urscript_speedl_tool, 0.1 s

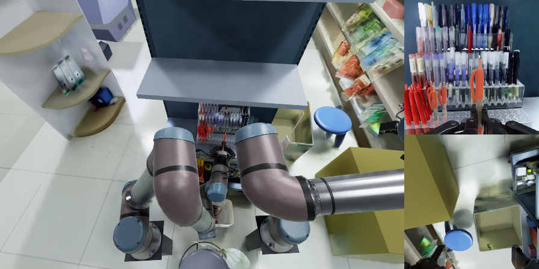R 668 566 374, 19 88 44, -93 1 38, 87. L 96 854 518, 17 29 94, 98 1 -18, 8. Camera 998, -2 82 57, 100 2 0

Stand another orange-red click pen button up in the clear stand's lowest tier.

speedl(in_tool([0.000, 0.000, 0.000, 0.00, 0.00, 0.00]), a=5) # right
rq_move(0) # right
speedl(in_tool([-0.003, -0.088, 0.091, 0.26, 0.21, 0.00]), a=5) # left
rq_move(254) # left
